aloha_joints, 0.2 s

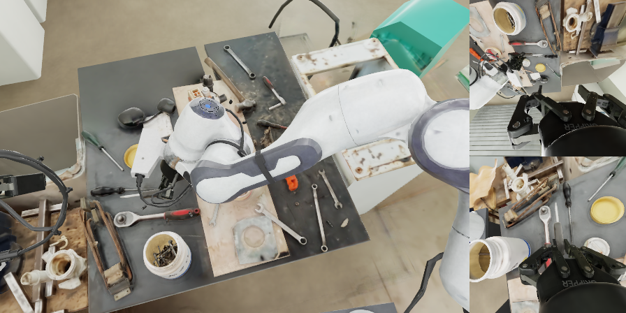R joints 160 -55 -117 -117 -40 150 160, 426 175 80, -14 46 -87, 97 -11 -22, 24. L joints 1 -63 8 -161 6 127 4, 348 358 382, 47 -1 -88, 0 100 0, 88. Camera 117 8 843, 46 -6 -89, -12 -99 0
[0.018, -1.106, 0.147, -2.814, 0.096, 2.209, 0.063, 1.00, 2.796, -0.958, -2.041, -2.042, -0.702, 2.620, 2.794, 0.27]

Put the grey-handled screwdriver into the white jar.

[0.018, -1.106, 0.147, -2.814, 0.096, 2.209, 0.063, 1.00, 2.741, -0.917, -1.916, -2.004, -0.674, 2.348, 2.546, 0.01]
